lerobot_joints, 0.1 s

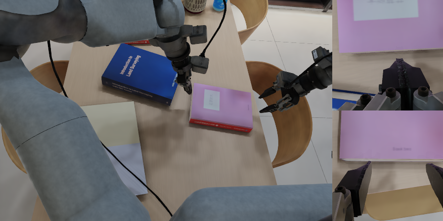R joints -122 -21 80 104 50 -26 -54, 431 -210 73, 9 46 -88, 98 -19 1, 56. L joints -54 -62 99 -89 -62 20 52, 478 28 70, -7 -34 -94, -98 18 1, 0. Camera 11 199 718, 52 -12 -85, -6 -99 10
{"right_j1.pos": -122.2, "right_j2.pos": -20.5, "right_j3.pos": 79.8, "right_j4.pos": 104.4, "right_j5.pos": 50.5, "right_j6.pos": -26.0, "right_j7.pos": -53.9, "right_grip.pos": 56, "left_j1.pos": -53.9, "left_j2.pos": -62.0, "left_j3.pos": 98.9, "left_j4.pos": -89.0, "left_j5.pos": -62.2, "left_j6.pos": 20.4, "left_j7.pos": 52.0, "left_grip.pos": 0}

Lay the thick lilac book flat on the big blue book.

{"right_j1.pos": -125.3, "right_j2.pos": -21.1, "right_j3.pos": 78.7, "right_j4.pos": 103.3, "right_j5.pos": 50.2, "right_j6.pos": -23.3, "right_j7.pos": -51.4, "right_grip.pos": 55, "left_j1.pos": -51.3, "left_j2.pos": -62.2, "left_j3.pos": 99.7, "left_j4.pos": -88.7, "left_j5.pos": -61.4, "left_j6.pos": 19.3, "left_j7.pos": 49.9, "left_grip.pos": 0}
